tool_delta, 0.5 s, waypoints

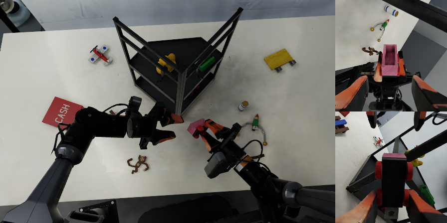R 111 695 175, -63 20 75, 33 -80 50, 38. L 14 648 168, 89 45 10, 34 -79 51, 55. Camera 874, -1 95 31, 100 1 0

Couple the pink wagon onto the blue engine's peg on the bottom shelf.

R500500500500500500490 L500499555500499501501
